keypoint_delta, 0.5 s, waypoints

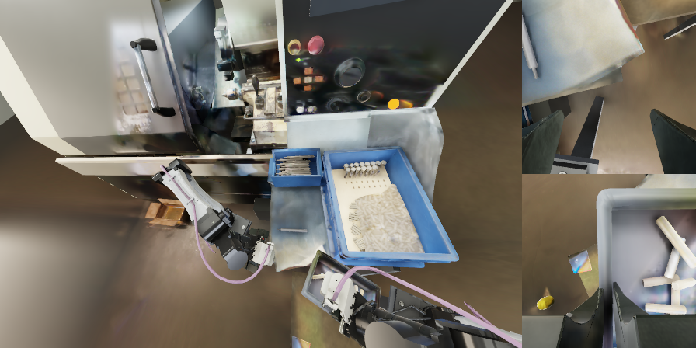R 55 548 -82, -72 67 19, 47 26 84, 7. L -155 687 71, 57 80 -17, -30 2 -95, 82. Camera 805, -19 84 50, 98 22 0

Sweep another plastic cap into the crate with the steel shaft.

R531453542501487539501488520 L504488494510492496507493506
